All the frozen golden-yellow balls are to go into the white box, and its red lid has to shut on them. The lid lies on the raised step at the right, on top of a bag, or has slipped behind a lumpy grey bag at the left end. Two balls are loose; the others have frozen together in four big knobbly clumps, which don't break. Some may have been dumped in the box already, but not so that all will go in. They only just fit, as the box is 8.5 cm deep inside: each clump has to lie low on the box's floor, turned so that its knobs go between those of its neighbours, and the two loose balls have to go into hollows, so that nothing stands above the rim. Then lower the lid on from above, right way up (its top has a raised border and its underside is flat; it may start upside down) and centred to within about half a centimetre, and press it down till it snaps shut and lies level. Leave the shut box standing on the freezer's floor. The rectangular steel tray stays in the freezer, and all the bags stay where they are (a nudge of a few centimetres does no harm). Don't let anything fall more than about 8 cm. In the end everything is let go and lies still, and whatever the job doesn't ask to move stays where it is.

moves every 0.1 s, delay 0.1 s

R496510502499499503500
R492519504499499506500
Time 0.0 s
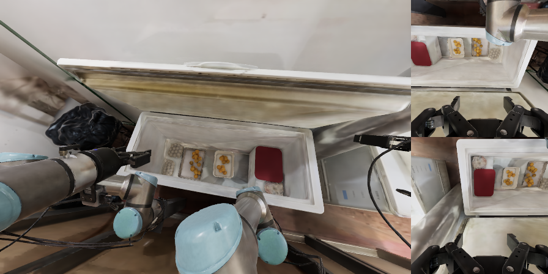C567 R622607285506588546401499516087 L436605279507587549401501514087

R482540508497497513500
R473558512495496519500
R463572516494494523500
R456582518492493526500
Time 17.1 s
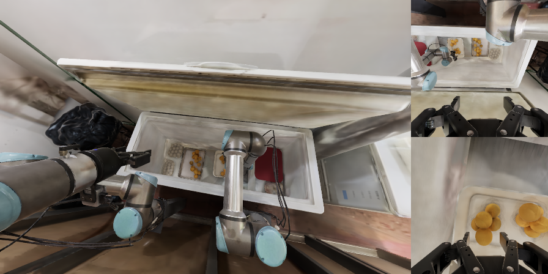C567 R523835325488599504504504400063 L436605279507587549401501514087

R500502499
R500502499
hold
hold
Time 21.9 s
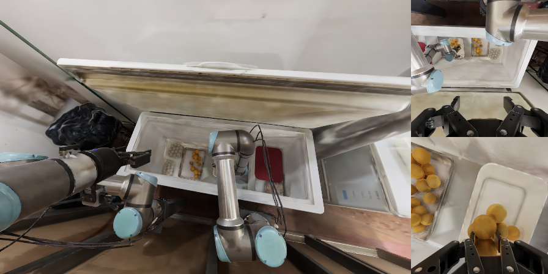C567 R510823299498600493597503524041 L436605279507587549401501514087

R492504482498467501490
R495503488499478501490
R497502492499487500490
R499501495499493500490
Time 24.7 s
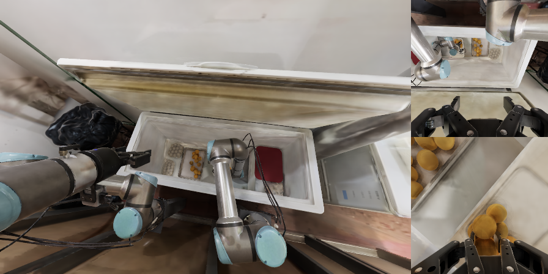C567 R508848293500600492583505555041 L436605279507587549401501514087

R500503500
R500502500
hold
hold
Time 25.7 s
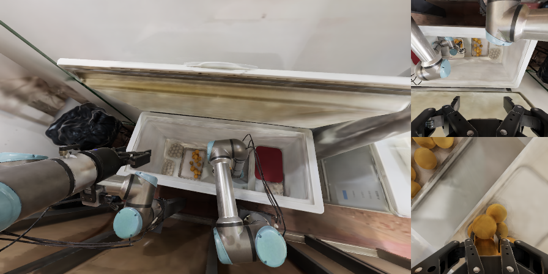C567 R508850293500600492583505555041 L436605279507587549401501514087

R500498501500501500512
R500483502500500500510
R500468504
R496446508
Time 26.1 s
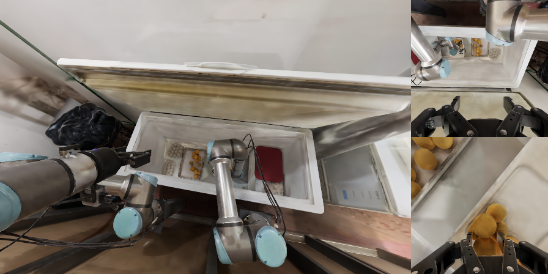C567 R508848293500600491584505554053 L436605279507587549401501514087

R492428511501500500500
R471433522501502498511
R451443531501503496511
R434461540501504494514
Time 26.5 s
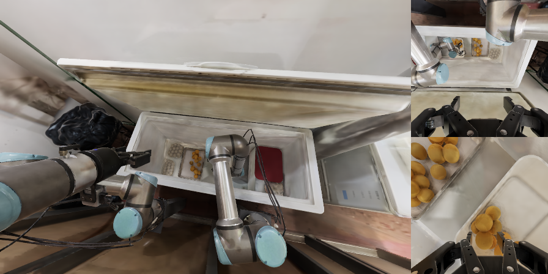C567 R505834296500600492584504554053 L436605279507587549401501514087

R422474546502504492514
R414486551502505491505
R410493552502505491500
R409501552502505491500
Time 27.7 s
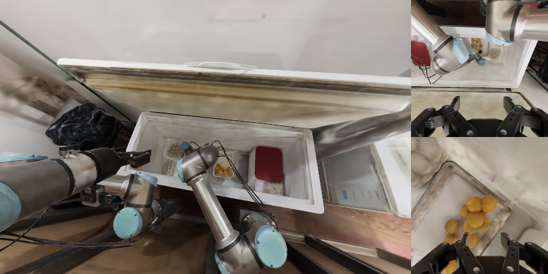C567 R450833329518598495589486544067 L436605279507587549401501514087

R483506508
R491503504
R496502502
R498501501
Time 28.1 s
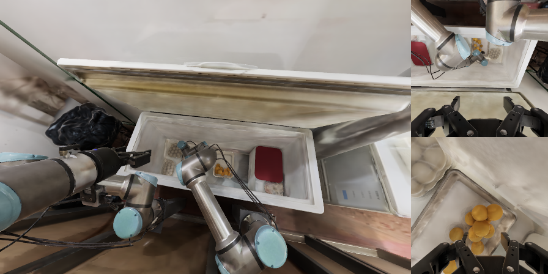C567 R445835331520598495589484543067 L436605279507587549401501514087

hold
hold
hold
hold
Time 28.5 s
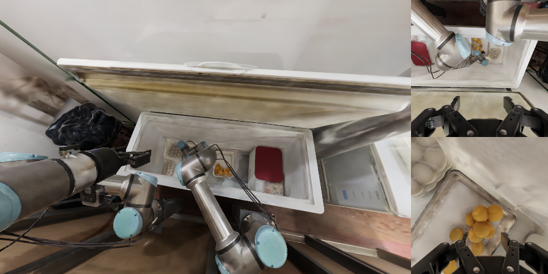C567 R445835332520598495589484543067 L436605279507587549401501514087

hold
R502513498501500503500
R504527497501499505500
R505536497501499505500
R507542497501500504500
R506538499
R505534499
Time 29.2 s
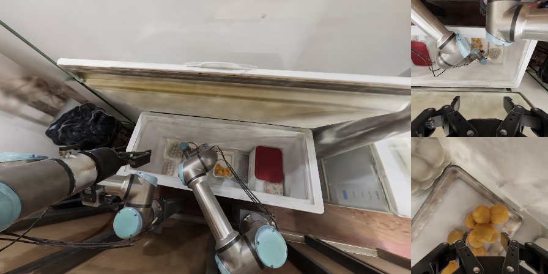C567 R446842331517599496589487544067 L436605279507587549401501514087

R504523500
R502515500
R502508500500500500460
R501504500500500500460
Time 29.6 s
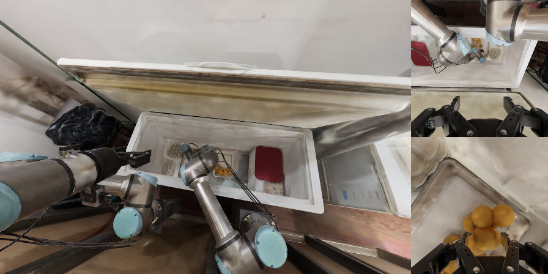C567 R447849330516599497589487544067 L436605279507587549401501514087

R501502501500500500460
R501500501
R500500501500500500460
R500500500500500500460
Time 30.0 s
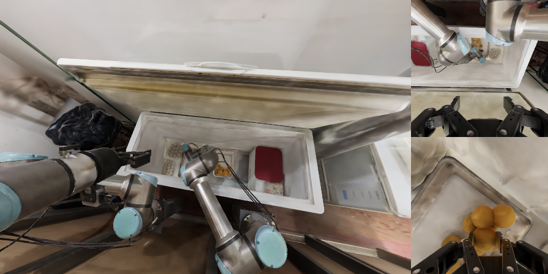C567 R447850330516599497589487544047 L436605279507587549401501514087

R500500500500500500460
R500500500500500500460
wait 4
R500487500
R500474500
R500449500
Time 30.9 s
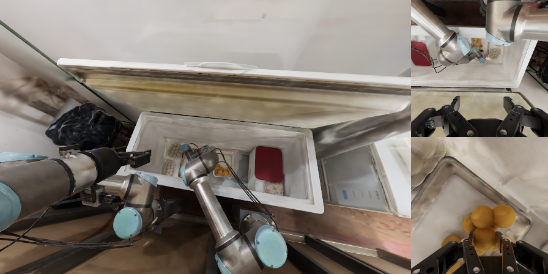C567 R447849330516599496589487544047 L436605279507587549401501514087

R499426502
R501409502501503501490
R504399501501507501490
R514415500504524502490
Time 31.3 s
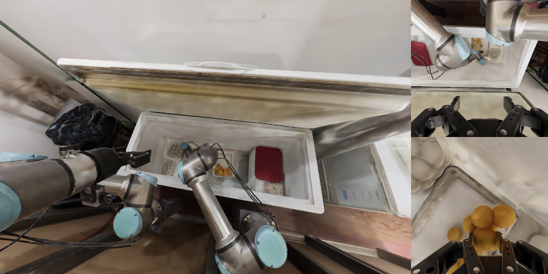C567 R447834330516599496589487543047 L436605279507587549401501514087

R524433498507539502490
R533456497509552503490
R538473496511561503490
R541483496511565503490
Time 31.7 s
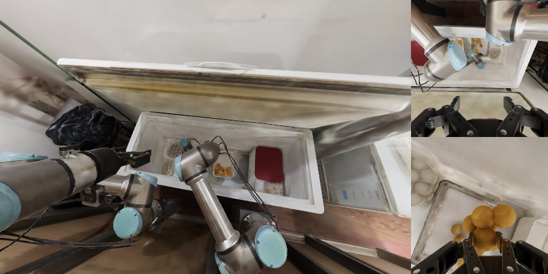C567 R452818330514599497598487516047 L436605279507587549401501514087

R542489497511567504490
R543493497510568504490
R543495497509569505490
R543497497509569505490
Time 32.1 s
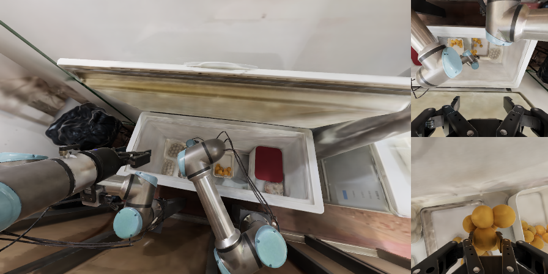C567 R462815329510600499592491461047 L436605279507587549401501514087

R543498497508569506490
R543499497507569506490
R543500497507569507490
R543501497506570507490
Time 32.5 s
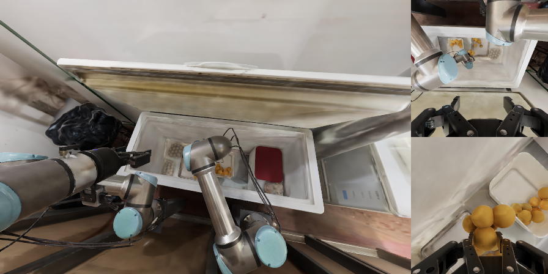C567 R473815328506600502555498417047 L436605279507587549401501514087

R543502497505570508490
R544503496504570508490
R544505495503569508490
R544507494502569509490
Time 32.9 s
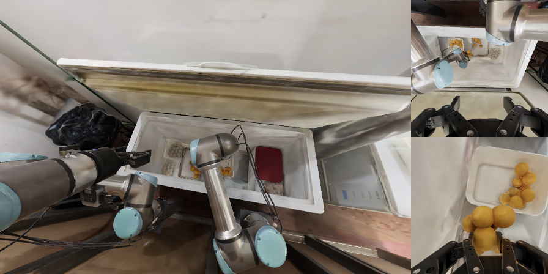C567 R484815327501600504500504400047 L436605279507587549401501514087

R544508495502569509490
R544509495501569510490
R544509495501569510490
R544510495500569510490
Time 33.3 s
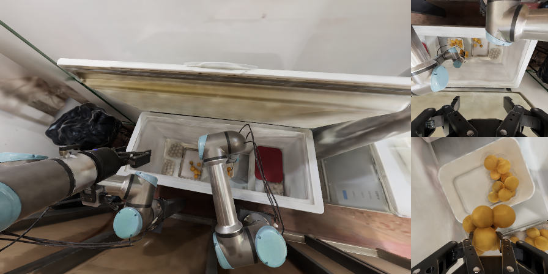C567 R494817326497600507445504417047 L436605279507587549401501514087

R544511495499569511490
R543512495498568511490
R542512495498566512490
R537512495498559511490
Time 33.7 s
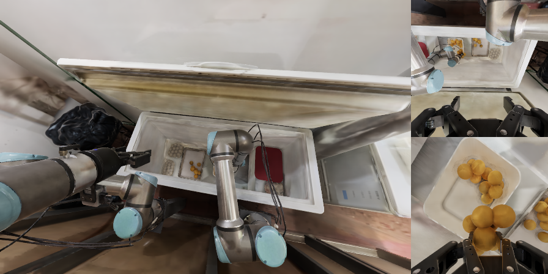C567 R505820326493599510408497461047 L436605279507587549401501514087

R533510496498553510490
R526508496498542508490
R521506497498533506490
R514504498499522504490
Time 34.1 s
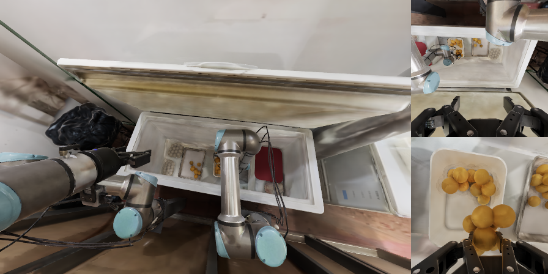C567 R513823325489599512401489505047 L436605279507587549401501514087

R508503499499513502490
R504501499499507501490
R502501499500504501490
hold
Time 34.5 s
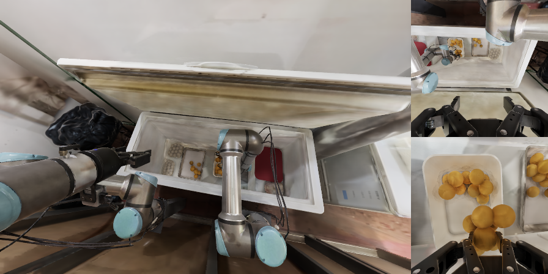C567 R516823324489599513403486519047 L436605279507587549401501514087

hold
hold
hold
hold
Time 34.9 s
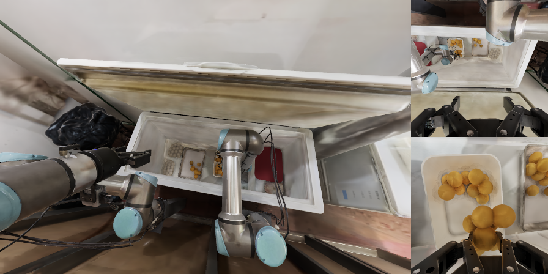C567 R516824324488598513403486521047 L436605279507587549401501514087

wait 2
R499509501500499499490
R499518502499498499490
R499530502
R499538502
R500541501
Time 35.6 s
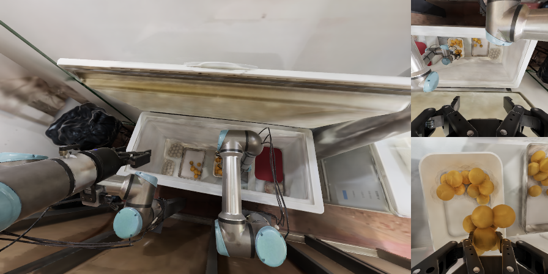C567 R516827324489599513403486520047 L436605279507587549401501514087

R500541501
R500539501
R500537501
R500534501
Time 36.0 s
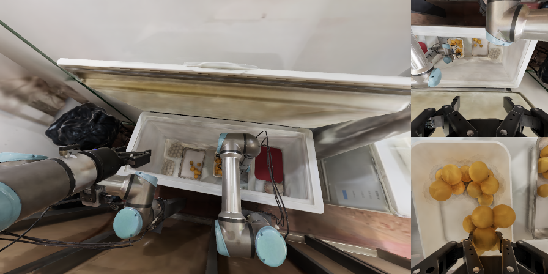C567 R516837324489599512403487520047 L436605279507587549401501514087

R500532501
R500528500
R500524500
R500517500
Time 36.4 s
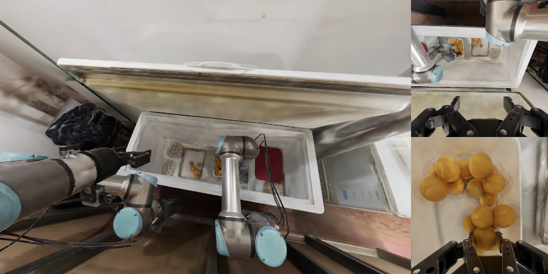C567 R516845324489599512403487520047 L436605279507587549401501514087

R500511501
R500506501
R500503501
hold
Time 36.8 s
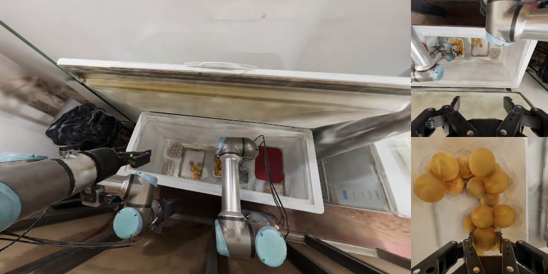C567 R516848324489599512403487520047 L436605279507587549401501514087

hold
hold
hold
R500500500500500500514
R500499500500500500511
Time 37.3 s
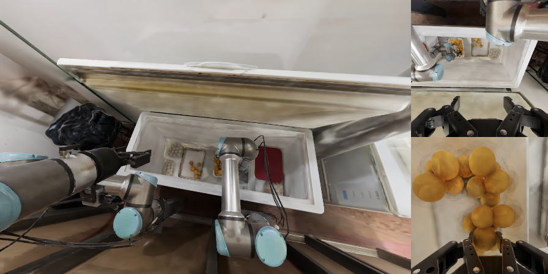C567 R516848325489599512403487519047 L436605279507587549401501514087

R500499500500500500511
R500498500500500500511
R502483498500500500509
R504467496
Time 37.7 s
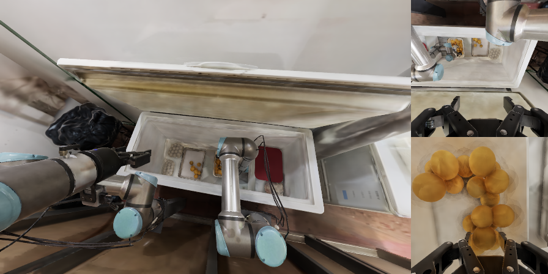C567 R516848324489599512403487519058 L436605279507587549401501514087

R498446491500496500500
R492429487500493499500
R467436479498483498500
R443448473497473497500
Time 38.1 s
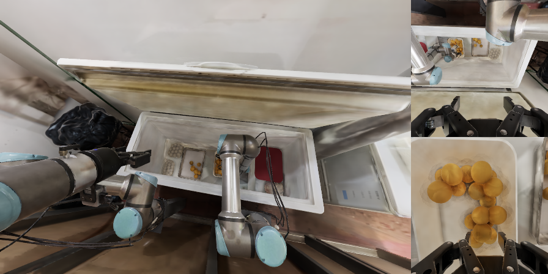C567 R516837322489599511402487517057 L436605279507587549401501514087

R423465468496465497500
R411478465495460497500
R404489464495457498500
R401497463494456498500
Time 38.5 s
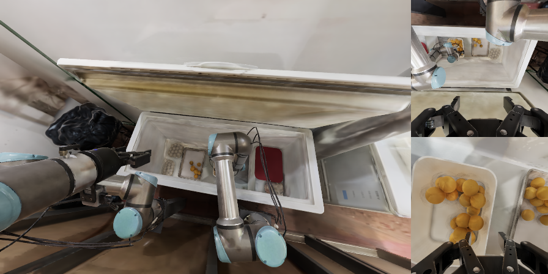C567 R499828315489599505401490491057 L436605279507587549401501514087

R400504464494456499500
R399509464494456500500
R402515465494457501500
R404519466495458502500
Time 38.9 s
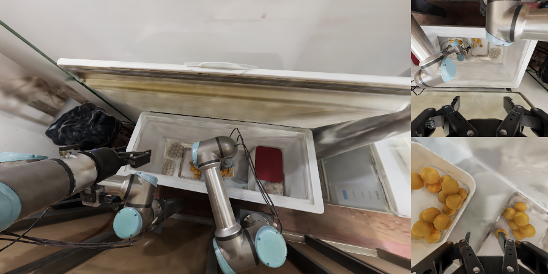C567 R475828307490599496411489456057 L436605279507587549401501514087

R415521468495463502500
R425522471495467502500
R441519477496474502500
R453516481497479502500
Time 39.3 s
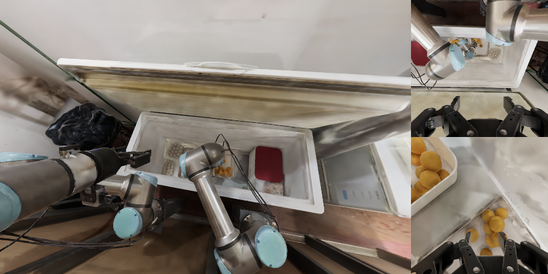C567 R454833299491599489429486431057 L436605279507587549401501514087

R469511487498486502500
R481507492499492501500
R490504495499496501500
R495502498
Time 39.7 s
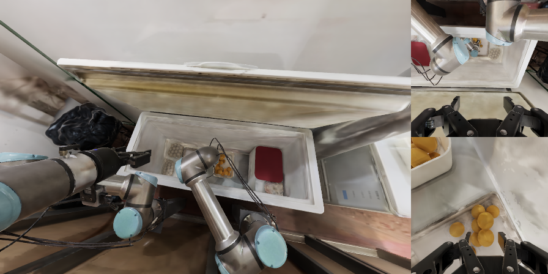C567 R445836296491599486440484422057 L436605279507587549401501514087

R498501499
hold
hold
hold
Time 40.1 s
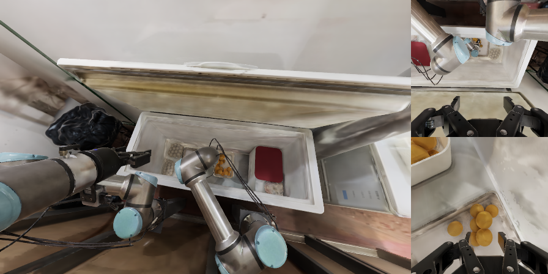C567 R445836295491598485441483421057 L436605279507587549401501514087

hold
R498512497
R497525495
R496534494
R495540493
R496537494
R496532495
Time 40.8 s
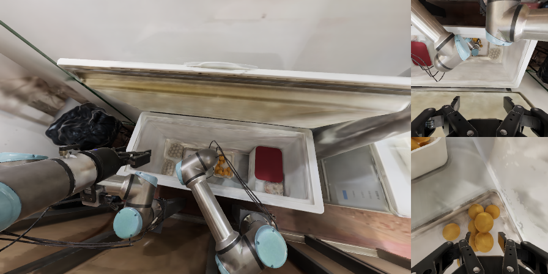C567 R444843294491598485441483421057 L436605279507587549401501514087

R497523496
R498514498
R499508499500499500460
R500504499500499500460
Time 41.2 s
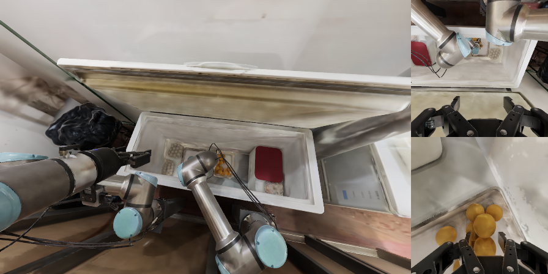C567 R443850293491598485441483421057 L436605279507587549401501514087

R500502500500499500460
hold
R500500500500500500460
R500500500500500500464
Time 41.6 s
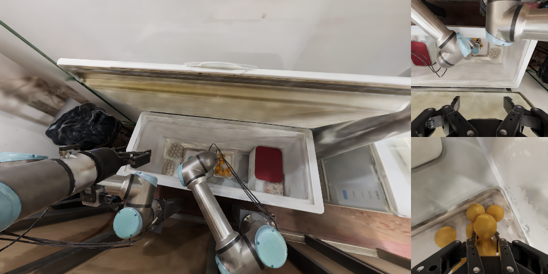C567 R443850293491598485441483421036 L436605279507587549401501514087

R500500500500500500464
R500500500500500500464
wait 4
R500486500
R500473499
R500447500
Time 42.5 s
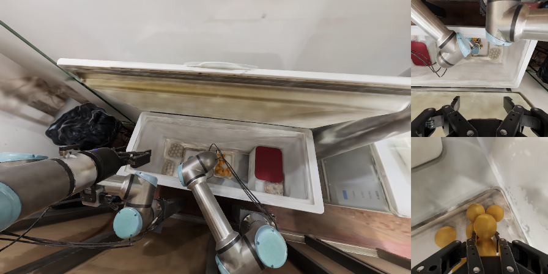C567 R443850293491598485441483421036 L436605279507587549401501514087

R499424502
R505409504501502501490
R512400505501503501490
R536416512501509500490
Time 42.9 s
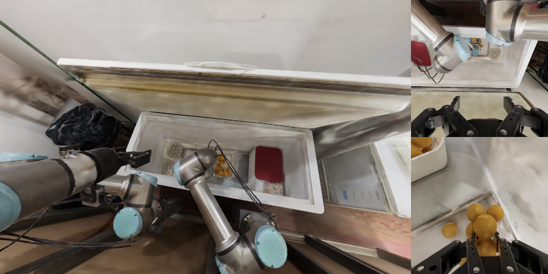C567 R443835293491598485441482421036 L436605279507587549401501514087

R559435519501515500490
R579457524501519499490
R593474528501523499490
R600486531501524499490
